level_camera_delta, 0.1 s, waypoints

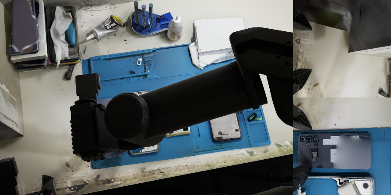R -95 843 124, 0 100 -1, 99 0 14, 75. L -267 795 36, -26 86 44, 94 13 30, 80. Camera 852, 0 96 29, 100 0 0

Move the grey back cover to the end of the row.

R506456500500502500498 L499500499500500500499
